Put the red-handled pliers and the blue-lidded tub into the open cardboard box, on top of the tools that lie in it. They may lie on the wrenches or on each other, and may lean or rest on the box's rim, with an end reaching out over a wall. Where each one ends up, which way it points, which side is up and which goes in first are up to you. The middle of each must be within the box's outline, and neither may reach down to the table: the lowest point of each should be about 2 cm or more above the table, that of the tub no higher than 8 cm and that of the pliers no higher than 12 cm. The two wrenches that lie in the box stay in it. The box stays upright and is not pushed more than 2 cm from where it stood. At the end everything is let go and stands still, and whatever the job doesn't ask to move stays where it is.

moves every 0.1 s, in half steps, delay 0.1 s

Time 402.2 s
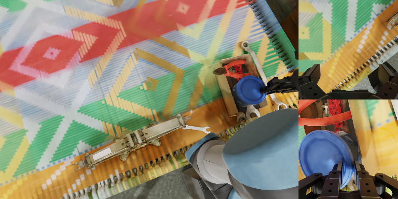C576 R602694306454589499589546496015 L399649242502600499593498464085

R500508500500500500521
R500506500500500500521
R500504500499500502521
R500504500497500501513
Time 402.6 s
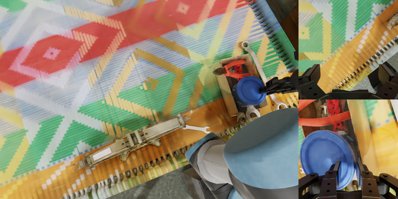C576 R602694306454589499589545496035 L399649242502600499593498464085

hold
hold
R500494500
R500490500
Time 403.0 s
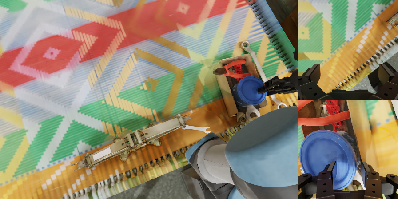C576 R602695306454589498589546495036 L399649242502600499593498464085

R500478500500500500515
R502470501500500500515
R502464501501500498514
R502476501
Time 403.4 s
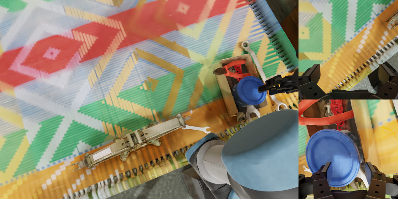C576 R602690306454589498589546495051 L399649242502600499593498464085

R502486501
R502496501
R502496501
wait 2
R503456514500498483500
R499370538504498455500
